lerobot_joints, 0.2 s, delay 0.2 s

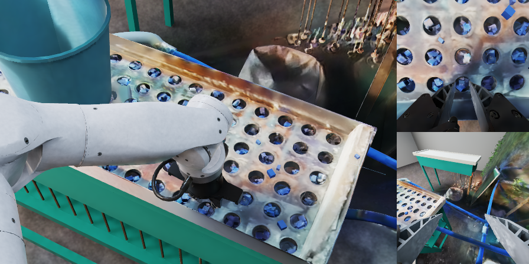R joints -62 -27 71 -104 73 53 -8, 554 -292 240, 78 22 -59, 29 -96 2, 82. L joints -1 -50 27 -87 -150 42 49, 448 173 16, 7 -1 -100, -12 -99 0, 26. Camera 3 2 865, 57 23 -79, 36 -93 -2
{"right_j1.pos": -61.7, "right_j2.pos": -26.9, "right_j3.pos": 71.4, "right_j4.pos": -104.1, "right_j5.pos": 73.0, "right_j6.pos": 52.7, "right_j7.pos": -7.7, "right_grip.pos": 99, "left_j1.pos": -1.2, "left_j2.pos": -50.2, "left_j3.pos": 26.7, "left_j4.pos": -87.2, "left_j5.pos": -149.9, "left_j6.pos": 41.7, "left_j7.pos": 49.5, "left_grip.pos": 32}

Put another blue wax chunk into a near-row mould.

{"right_j1.pos": -61.7, "right_j2.pos": -26.9, "right_j3.pos": 71.4, "right_j4.pos": -104.1, "right_j5.pos": 73.0, "right_j6.pos": 52.7, "right_j7.pos": -7.7, "right_grip.pos": 99, "left_j1.pos": -4.1, "left_j2.pos": -50.1, "left_j3.pos": 25.4, "left_j4.pos": -90.7, "left_j5.pos": -148.0, "left_j6.pos": 44.5, "left_j7.pos": 48.6, "left_grip.pos": 33}
